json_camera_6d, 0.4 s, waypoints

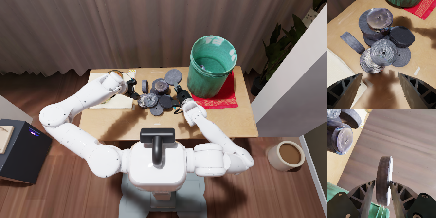R 69 -144 1147, -37 -72 59, -36 -48 -80, 23. L -169 -90 1230, 38 16 91, 64 67 -38, 58. Camera 1238, -2 -47 -88
{"right": {"position": [0.069, -0.144, 1.147], "rotation": [-0.859, 0.505, 0.083, -0.359, -0.479, -0.801], "gripper": 0.023}, "left": {"position": [-0.169, -0.090, 1.230], "rotation": [0.675, -0.722, -0.154, 0.635, 0.674, -0.377], "gripper": 0.058}}

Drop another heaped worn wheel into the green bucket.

{"right": {"position": [0.163, -0.259, 1.075], "rotation": [-0.853, 0.516, 0.081, -0.394, -0.534, -0.748], "gripper": 0.000}, "left": {"position": [-0.169, -0.090, 1.230], "rotation": [0.675, -0.722, -0.155, 0.635, 0.675, -0.376], "gripper": 0.059}}
